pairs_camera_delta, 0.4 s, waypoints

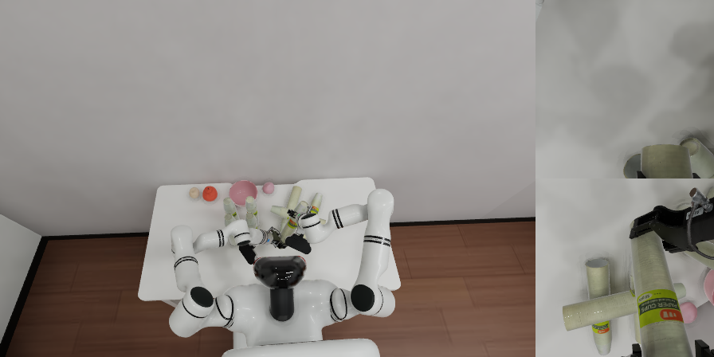R 127 156 1226, -2 2 100, -91 -42 -1, 59. L 63 280 1336, 48 24 84, -56 -65 51, 48. Camera 1406, -2 -52 -85

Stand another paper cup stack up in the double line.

R: position x=+3 y=-1 z=-51 rotation rx=+0.4 ry=+0.3 rz=+0.5 grip=+1 | L: position x=+0 y=+0 z=+0 grip=-8
